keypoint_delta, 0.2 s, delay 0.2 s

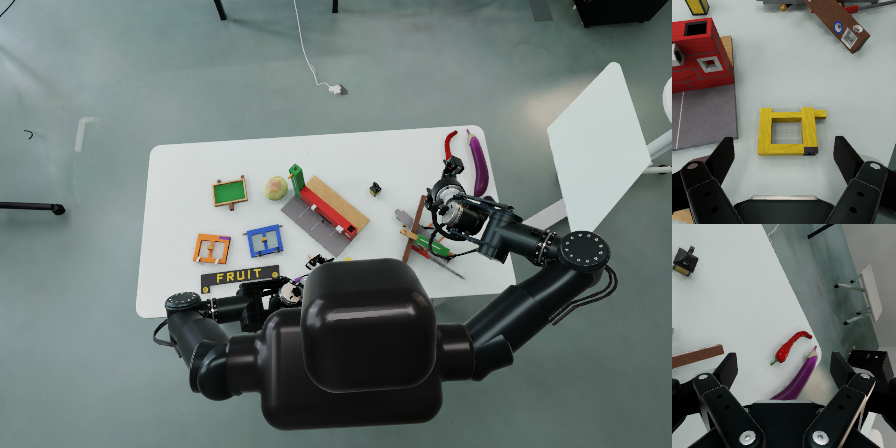R 278 990 470, 4 70 71, 42 -66 63, 87. L 9 1178 238, 56 71 43, 61 0 -79, 87. Camera 1214, -1 95 31, 100 1 0

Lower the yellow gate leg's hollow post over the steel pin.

R500500500500500500500499500 L504513503500501499500501499
